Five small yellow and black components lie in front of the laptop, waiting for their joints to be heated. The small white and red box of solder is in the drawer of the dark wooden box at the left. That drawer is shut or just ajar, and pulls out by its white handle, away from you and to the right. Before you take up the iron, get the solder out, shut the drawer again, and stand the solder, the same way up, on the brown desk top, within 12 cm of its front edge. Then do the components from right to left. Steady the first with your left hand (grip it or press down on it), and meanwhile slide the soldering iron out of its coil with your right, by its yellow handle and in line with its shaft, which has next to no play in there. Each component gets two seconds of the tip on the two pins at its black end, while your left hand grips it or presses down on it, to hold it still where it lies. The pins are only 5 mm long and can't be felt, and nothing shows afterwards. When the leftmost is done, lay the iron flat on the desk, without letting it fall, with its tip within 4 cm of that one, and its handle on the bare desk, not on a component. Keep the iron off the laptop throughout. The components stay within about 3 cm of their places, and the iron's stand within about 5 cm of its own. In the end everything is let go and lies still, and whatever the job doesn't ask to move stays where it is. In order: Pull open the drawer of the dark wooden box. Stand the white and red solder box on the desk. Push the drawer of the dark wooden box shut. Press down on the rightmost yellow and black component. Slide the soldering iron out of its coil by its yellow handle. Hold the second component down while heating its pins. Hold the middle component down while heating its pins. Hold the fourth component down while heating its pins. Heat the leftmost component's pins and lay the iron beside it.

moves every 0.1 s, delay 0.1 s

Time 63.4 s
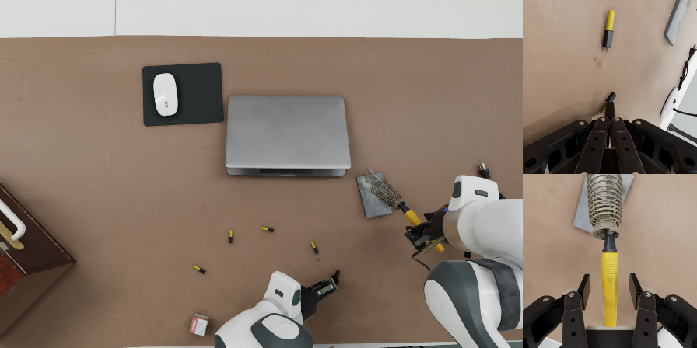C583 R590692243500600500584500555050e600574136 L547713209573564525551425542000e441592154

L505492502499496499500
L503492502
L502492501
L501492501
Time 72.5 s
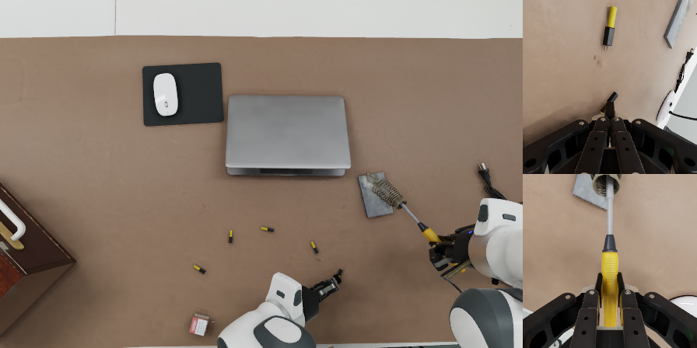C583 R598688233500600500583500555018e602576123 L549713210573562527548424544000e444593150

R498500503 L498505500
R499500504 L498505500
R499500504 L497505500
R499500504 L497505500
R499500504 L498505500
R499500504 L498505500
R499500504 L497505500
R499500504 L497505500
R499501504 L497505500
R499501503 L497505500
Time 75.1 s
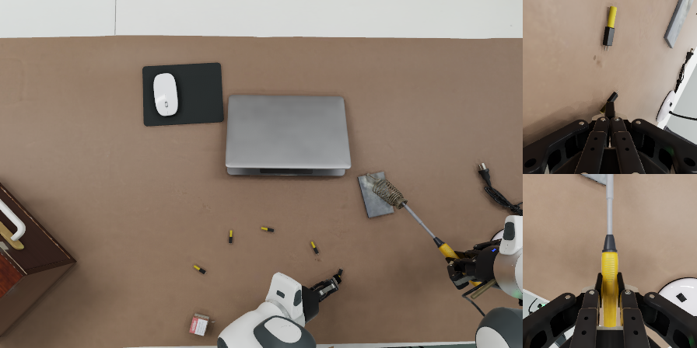C583 R605683224498600498584503555018e602579111 L549713210573562527548424544000e444593150

R525490461502496498490 L497505500
R526492462502494497490 L497505500
R522498471502488497490 L497505500
R518503480502483497490 L497505500
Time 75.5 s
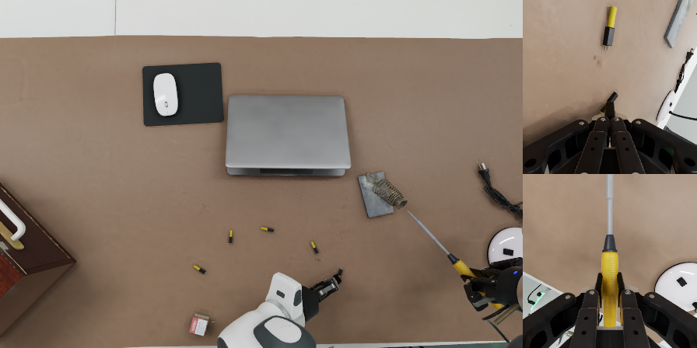C583 R610679216497600499582503557018e602583101 L549713210573562527548424544000e444593150

R513508489501478497490 L498505500
R510511494500475497490 L497505500
R506512500501474497490 L497505500
R503514505501473497490 L497505500
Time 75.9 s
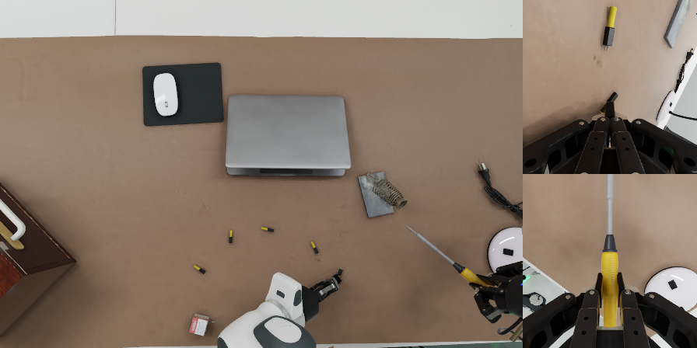C583 R614680213498600499568502573018e603585098 L549713210573562527548424544000e444593150

R500515509501473497490 L498505500
R498516511500472497490 L498505500
R496516513500472497490 L497505500
R495516514500472496490 L497505500
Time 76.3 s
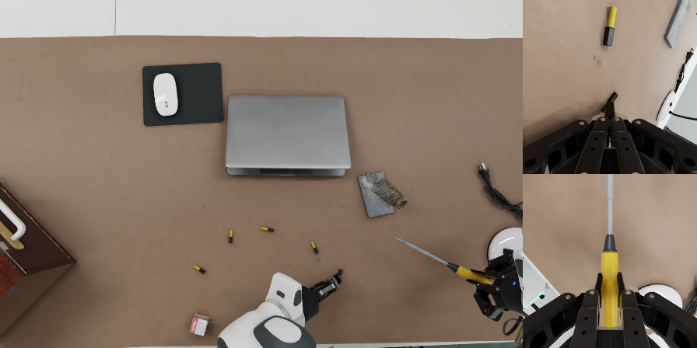C583 R613682216498600500547500588018e607583100 L549713210573562527548424544000e444593150

R493515516500473496490 L497505500
R491513517499473496490 L497505500
R488512519499472497490 L497505500
R487512520499472497490 L497505500
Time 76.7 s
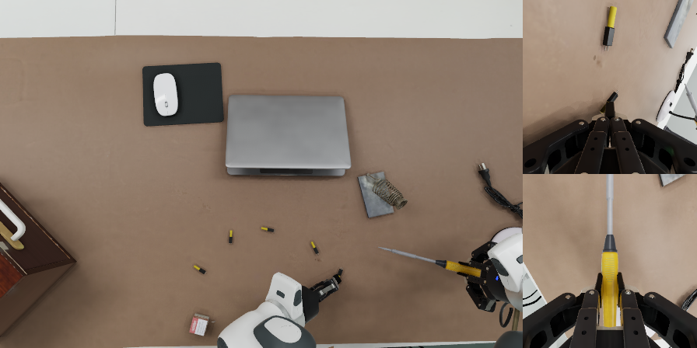C583 R610686220499600501522500598018e610581106 L549713210573562527548424544000e444593150

R484512521500472497490 L498505500
R483512520500473496490 L497505500
R480512520500473496490 L497505500
R478512519500474496490 L497505500
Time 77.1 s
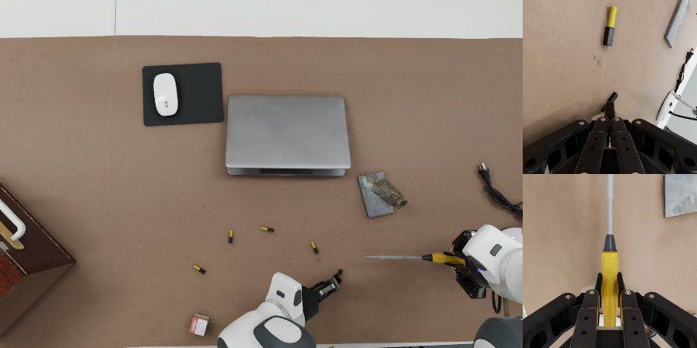C583 R604689226499600501495499600018e612579114 L549713210573562527548424544000e444593150

R485509514500481497490 L497505500
R487512509500486497490 L497505500
R490513505500489497490 L497505500
R489513503500491497490 L497505500
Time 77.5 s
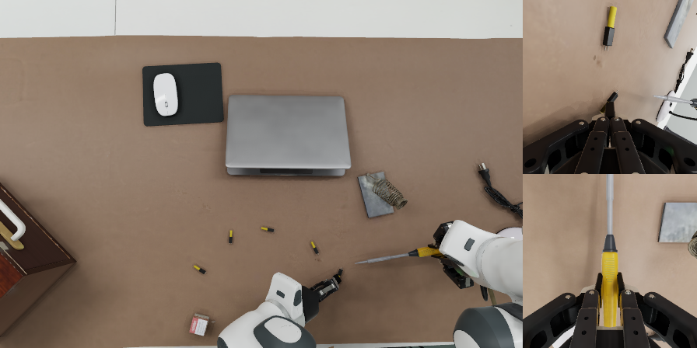C583 R598691229500600500477500597018e613577120 L549713210573562527548424544000e444593150

R492511502500493498490 L497505500
R493511500500495498490 L497505500
R495510499501496498490 L497505500
R495511499501497498490 L498505500
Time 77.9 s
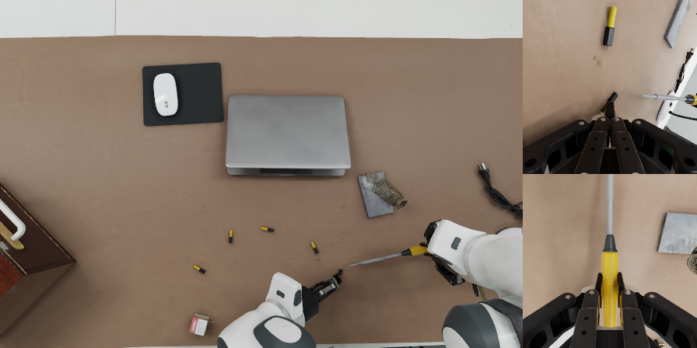C583 R595694230501600500472500596018e612576123 L549713210573562527548424544000e444593150

R494511497501497498490 L497505500
R494512496501497498490 L497505500
R493513495 L497505500
R494511495 L497505500
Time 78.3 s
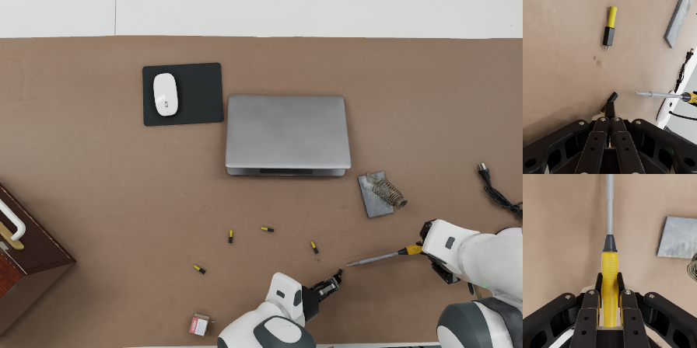C583 R594696230501600500471500596018e612576125 L549713210573562527548424544000e444593150

R496508496 L498505500
R497506496 L497505500
R498505497 L497505500
R498505497 L498505500
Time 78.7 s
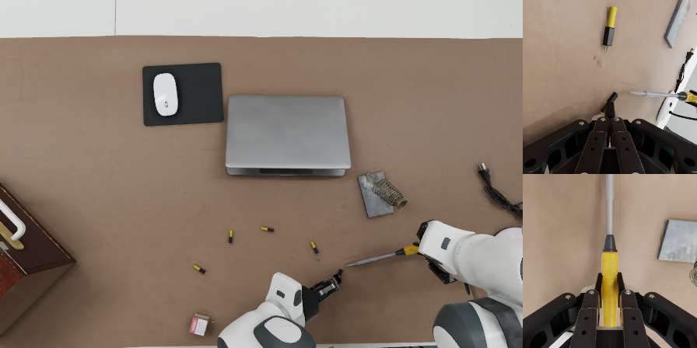C583 R593697230501600500470500595018e612576126 L549713210573562527548424544000e444593150

R498505497 L497505500
R499504497 L497505500
R500503497 L497505500
L497505500
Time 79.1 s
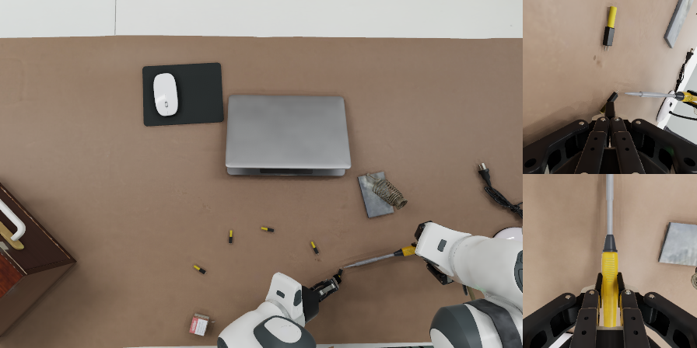C583 R592698229502600501469500595018e612576126 L549713210573562527548424544000e444593150

L498505500
L498505500
R501498500 L497505500
R500498500 L497505500
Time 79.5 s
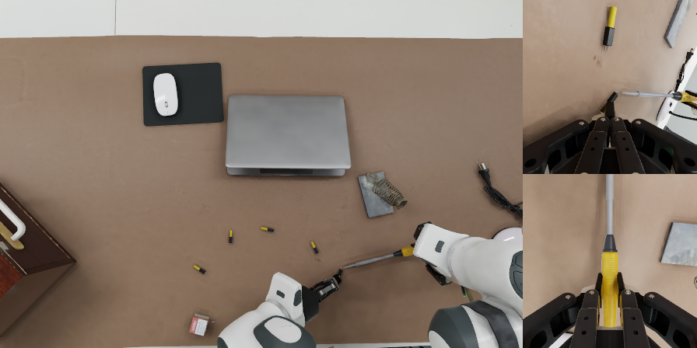C583 R592699229503600501469500595018e612576126 L549713210573562527548424544000e444593150

R500498500 L497505500
R500498500 L497505500
R500498500 L497505500
R500498500 L498505500
R500498500 L498505500
R500498500 L498505500
R500498500 L497505500
L497505500
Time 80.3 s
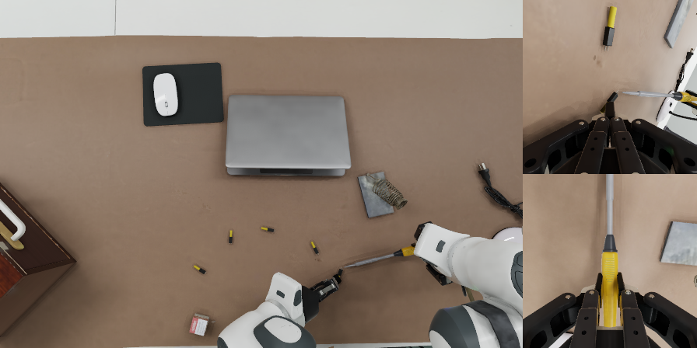C583 R592699229503600501469500595018e612576126 L549713210573562527548424544000e444593150

L497505500
L497505500
L497505500
L497505500
R499502498 L498505500
R498504497 L497505500
R497505496 L497505500
R496507495 L497505500
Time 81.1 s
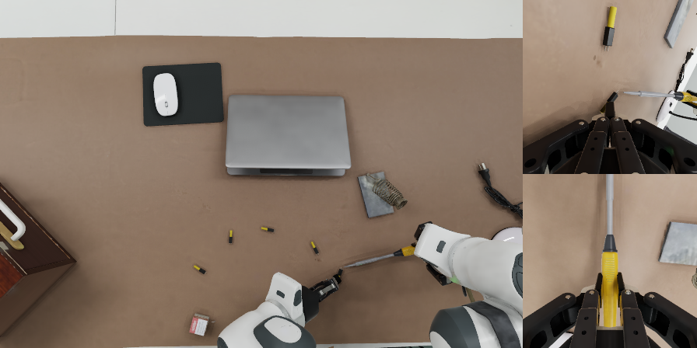C583 R592698229503600501469500595018e612576125 L549713210573562527548424544000e444593150

R497506496 L497505500
R498505498 L497505500
R499503499 L497505500
R499503500 L497505500
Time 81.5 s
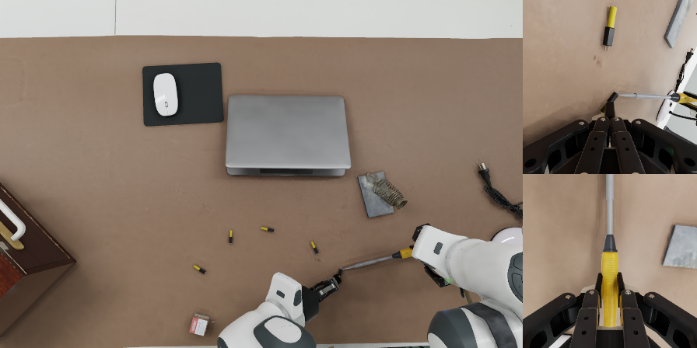C583 R592699228503600501469500595018e612576126 L549713210573562527548424544000e444593150

R499503500 L497505500
R499503500 L497505500
R499502500 L497505500
L497505500
L497505500
L497505500
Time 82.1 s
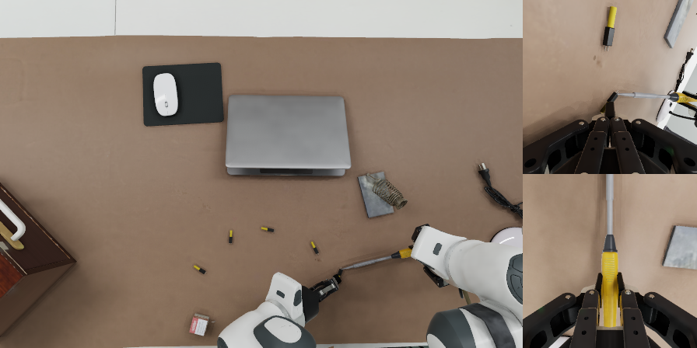C583 R591700228502600501469500595018e612576126 L549713210573562527548424544000e444593150

L497505500
L497505500
L497505500
L497505500
L497505500
L497505500
L497505500
L498505500
L497505500
L497505500
L497505500
L497505500
L498505499
L497505500
L497505500
L498505499
L498505499
L497505499
L497505500
L497505500
R503495500 L497490500
R506490499 L497475500
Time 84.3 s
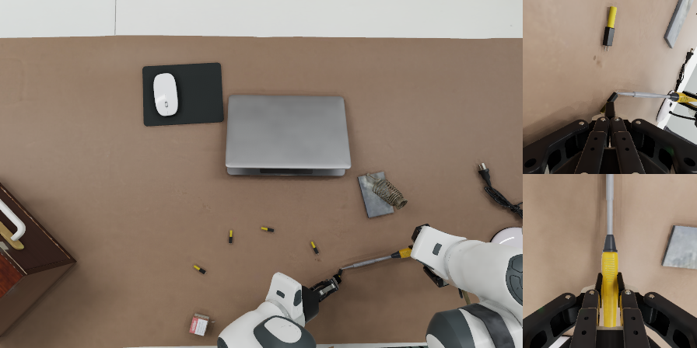C583 R591700228503600501469500595018e612576125 L549713210573562527548424544000e444593150

R505490499 L494473504501506502500
R504490499 L493471507503512502500
R502491499 L489473511503516502500
R501492499 L484476515504517502500
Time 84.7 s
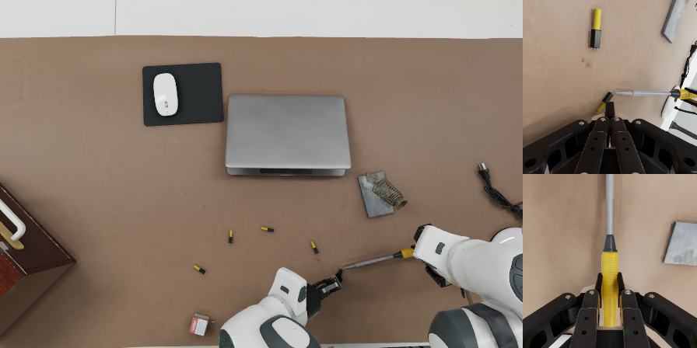C583 R592699228503600501470500596018e612576125 L549711211572565522555426539000e443593152

R501493499 L482479513504518501500
R501493499 L480481509504519501500
R501495499 L480482505503519501500
R500498499 L480481504503519501500
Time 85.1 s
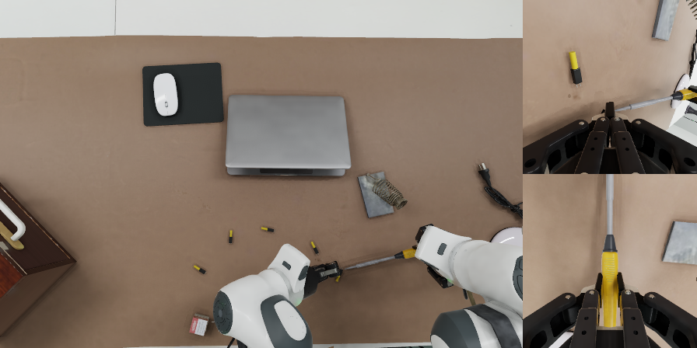C583 R593698228503600501470500595018e613576124 L547711219572568511565428524000e440592156

R500498497500503501490 L481480504503519500500
R499497494499506501490 L480480505504520500500
R496499490499511501490 L480480507504520500500
R491499487500516501490 L480480508504519501500
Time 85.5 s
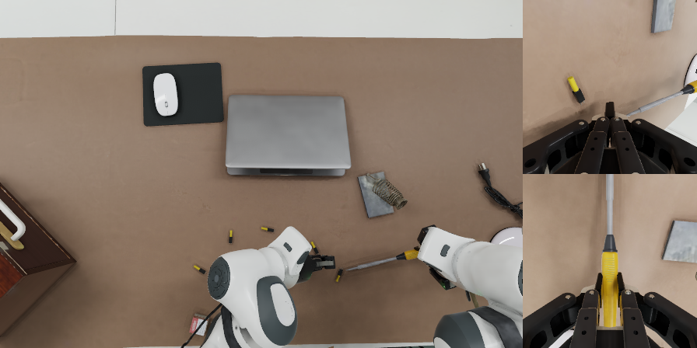C583 R593696227503600501471500596018e613577122 L543711222571571498571430508000e438592160

R486501484500519501490 L482480509504519501500
R483503481500520502490 L485479511504519500500
R480504479500520502490 L488478513504519500500
R479504479500521503490 L489479515504519500500
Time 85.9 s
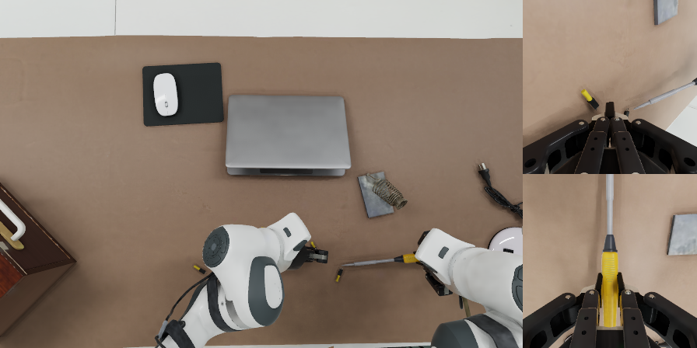C583 R591696224505600500486500599018e613577119 L538711225565574487574433491000e436592162

R477504479500521504490 L493484514504515499500
R476504479500521504490 L496489512503511498500
R481504483500516504490 L500493508503507497500
R481504485500515504490 L502496505502505497500
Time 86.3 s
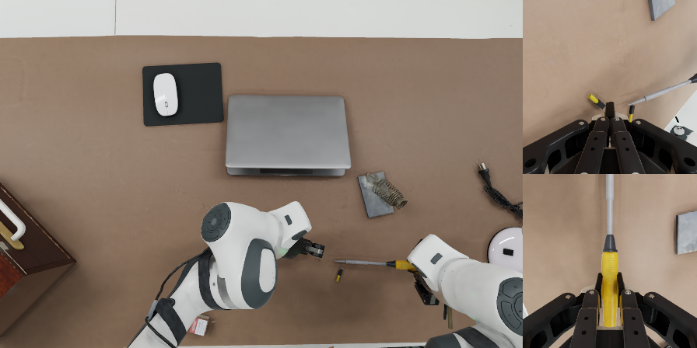C583 R587696219505600500503499600018e612578116 L535709228561576479574435480000e435593164

R482503486499514504490 L502496504502504497500
R482503487499513504490 L502495504502503497500
R484503489499511504490 L502492504502503496500
R485505491500509504490 L502491504502503496500
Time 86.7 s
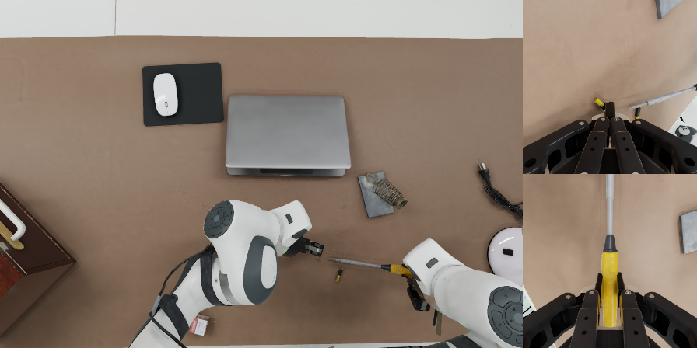C583 R584696217505600500513499599018e612578114 L535712228560577479574436478000e437594165

R485507493499507504490 L503490504502503496500
R484509494499506504490 L503490504502502496500
R483510495500506504490 L503491504502502495500
R484509497500506504490 L503490504502502495500
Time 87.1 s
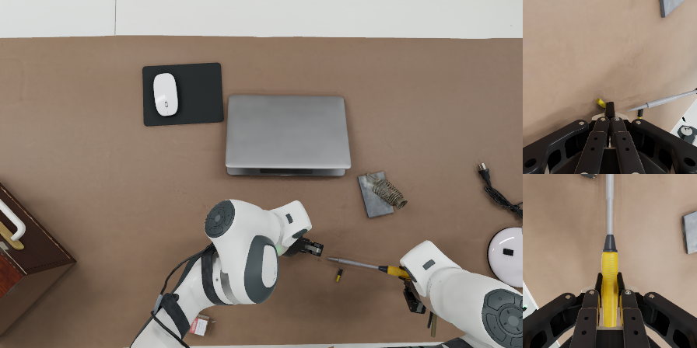C583 R582697216505600500516500599018e612579113 L534713228560577478574436478000e437594166

R485509498500505504490 L503490504502502495500
R486508498500504505490 L503490504502502495500
R487507499500504505490 L503490504502502495500
R487507499500504505490 L503490504502502495500
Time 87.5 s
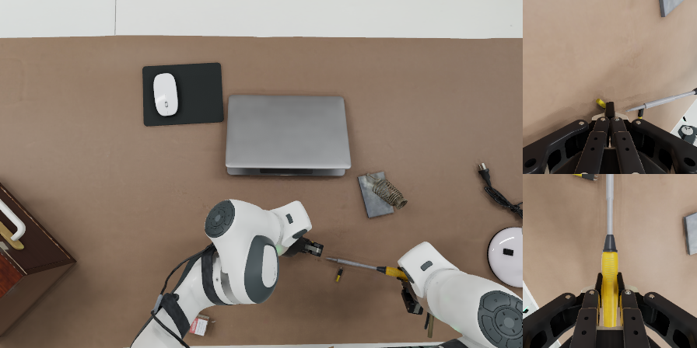C583 R582697215505600500517499599018e612579113 L534713228560577478574436477000e437594166

R487507499500504504490 L503490504501501496500
R489506499500503503490 L503490504501501496500
R492505499 L503490502500500496500
R495504500 L503492500
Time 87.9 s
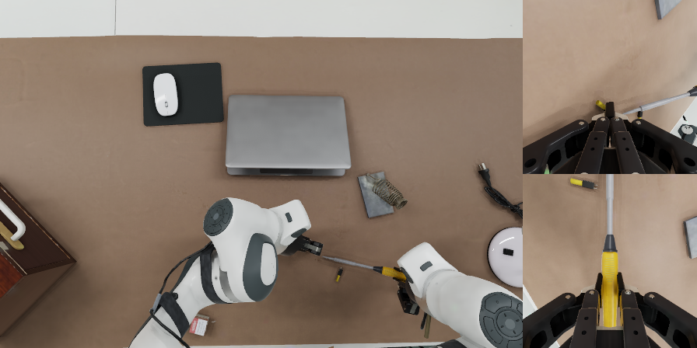C583 R579698215502600500520499598018e612579113 L535712229561576479572435475000e437594166

R497502500 L502494499
R498501501 L501496498
L500497498
L499497498
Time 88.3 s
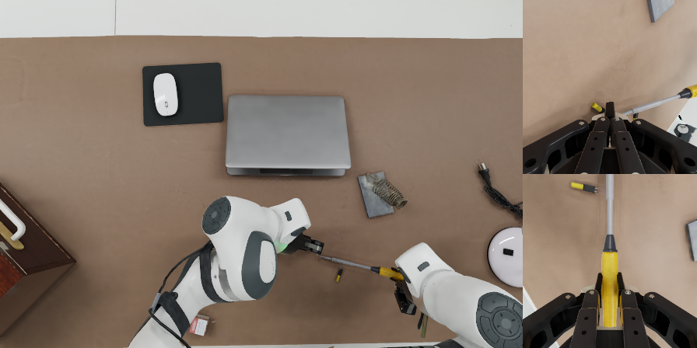C583 R578699214501600500521500598018e611578114 L536711229563575478571434475000e436594167

L498498498
R500498502 L498498499
R500498502 L498498499
L498498499
L498498498
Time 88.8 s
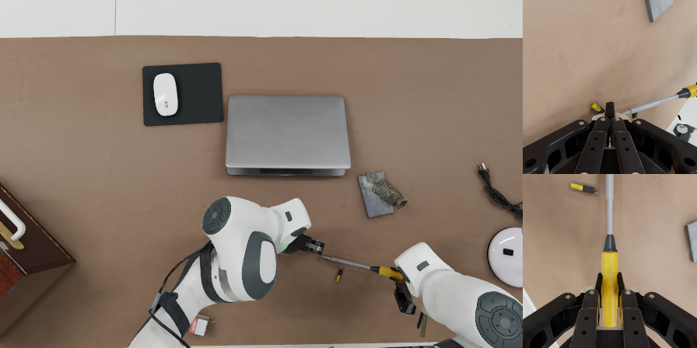C583 R578699215501600500521500598018e611578114 L536711229563575479571434475000e436594167

L498499498
L497500498
L497501498
L497501498
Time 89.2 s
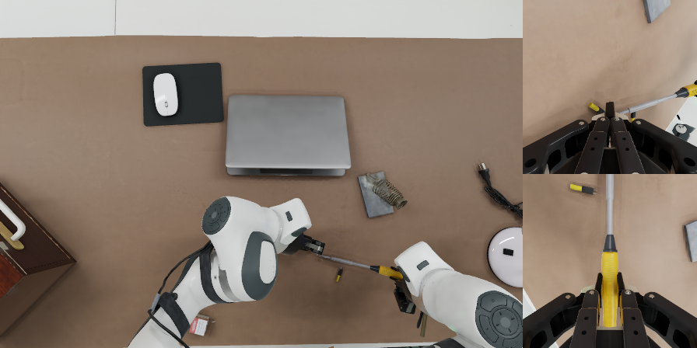C583 R578699215501600500521499598018e611578114 L536710230563575479570433475000e436594166

L497501498
L498500499
hold
hold
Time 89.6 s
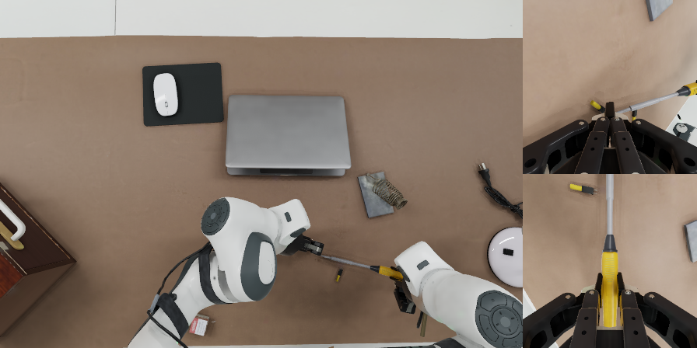C583 R578699215501600500521500598018e611578115 L535710229563575478571434476000e436594166

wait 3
L500503500
L499505500
L499507500
L499508500
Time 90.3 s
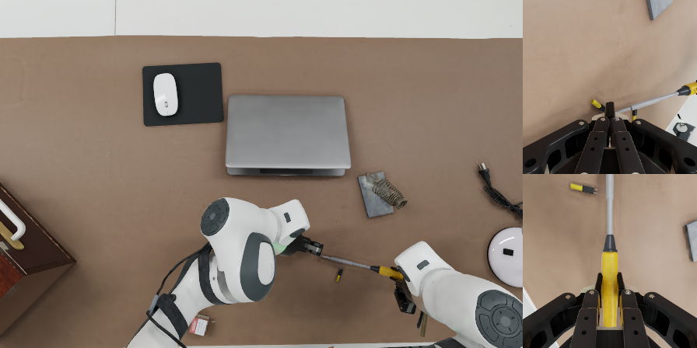C583 R578699215501600500521500598018e611578115 L535711229563575478571434476000e436594166

L499508501
L500509501
R500502501 L500510502
R500503502 L500511502
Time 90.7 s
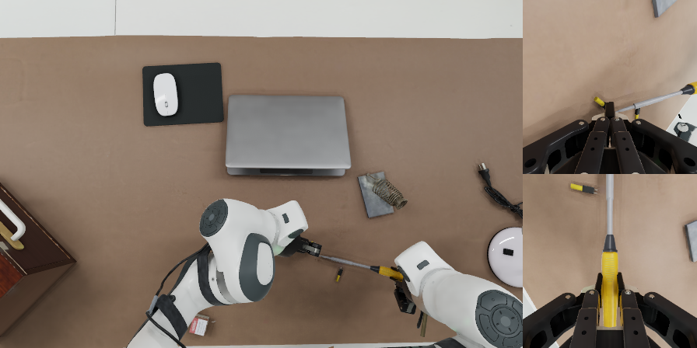C583 R578699215501600500521500598018e611578115 L534712228563575478571434477000e436594166

R499504503 L501510503
R499506504 L501509504
R499505504 L502508505
R499505505 L503507505
